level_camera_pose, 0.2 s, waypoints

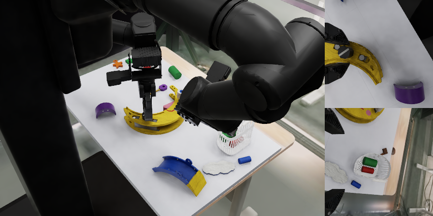R 165 722 706, 34 82 46, 80 1 -60, 108. L -50 827 862, 0 100 2, -15 -2 99, 41. Camera 898, 0 68 73, 100 0 0
R541681426534582546580501440108 L488707466500600502485498599041

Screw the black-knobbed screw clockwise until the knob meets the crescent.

L487707465500600501452499588042
